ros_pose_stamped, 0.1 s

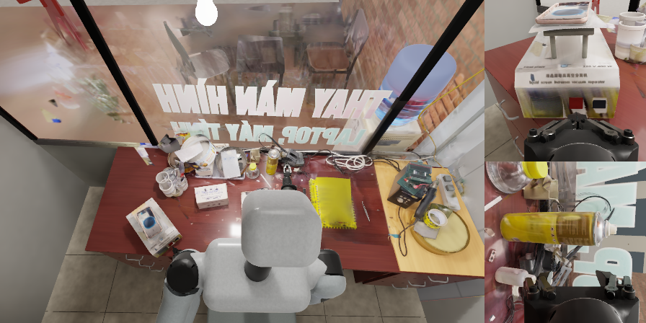R 607 -186 171, 94 -5 -35, 35 2 94, 71. L 184 418 40, 63 59 -50, 69 -73 0, 0. Camera -120 22 1423, 52 3 -86, 2 -100 -2
right_pose: {position: {x: 0.6071, y: -0.1860, z: 0.1706}, orientation: {x: 0.584, y: 0.576, z: 0.383, w: 0.425}}
right_gripper: {position: 0.0712}
left_pose: {position: {x: 0.1835, y: 0.4181, z: 0.0399}, orientation: {x: -0.806, y: -0.319, z: -0.463, w: 0.185}}
left_gripper: {position: 0.0000}

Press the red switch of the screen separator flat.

right_pose: {position: {x: 0.6073, y: -0.1858, z: 0.1705}, orientation: {x: 0.584, y: 0.576, z: 0.383, w: 0.425}}
left_pose: {position: {x: 0.1886, y: 0.4231, z: 0.0388}, orientation: {x: -0.806, y: -0.317, z: -0.463, w: 0.186}}
